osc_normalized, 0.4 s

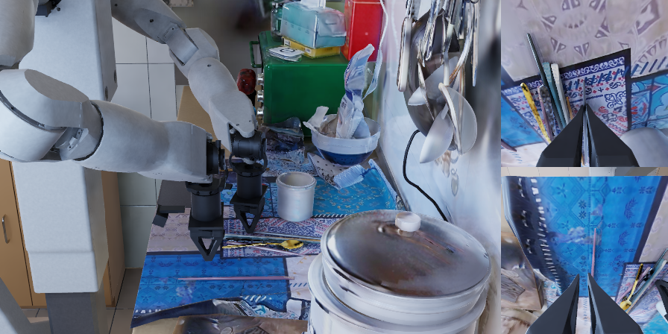R 353 -301 80, 0 0 -100, 2 100 0, 13. L 444 -84 12, 0 -1 -100, 27 96 -1, 4. Camera 399 -1477 809, 3 91 -42, 100 -3 0

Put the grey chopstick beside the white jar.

[-0.002, 0.008, -0.002, 0.000, 0.000, 0.000, 0.73, -0.007, -0.007, 0.125, -0.001, -0.004, 0.000, 1.00]
